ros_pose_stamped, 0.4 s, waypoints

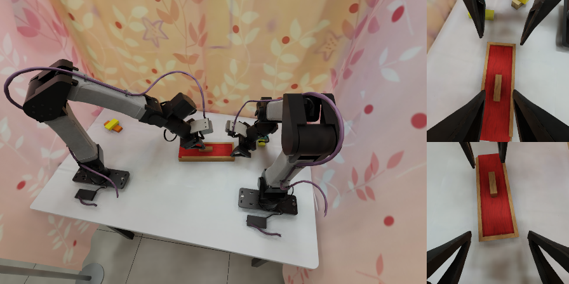R 201 -172 63, -2 63 -78, 100 5 0, 90. L 177 -46 87, 15 -59 -80, -97 -25 0, 42. Camera -277 -162 707, 60 9 -80, 15 -99 0
right_pose: {position: {x: 0.2013, y: -0.1717, z: 0.0627}, orientation: {x: -0.651, y: -0.682, z: -0.232, w: 0.240}}
right_gripper: {position: 0.0896}
left_pose: {position: {x: 0.1774, y: -0.0457, z: 0.0865}, orientation: {x: 0.749, y: -0.580, z: 0.253, w: 0.196}}
left_gripper: {position: 0.0420}

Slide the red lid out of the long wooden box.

right_pose: {position: {x: 0.1978, y: -0.1679, z: 0.0663}, orientation: {x: -0.607, y: -0.710, z: -0.232, w: 0.273}}
left_pose: {position: {x: 0.1797, y: -0.0536, z: 0.0861}, orientation: {x: 0.713, y: -0.612, z: 0.260, w: 0.223}}
left_gripper: {position: 0.0416}
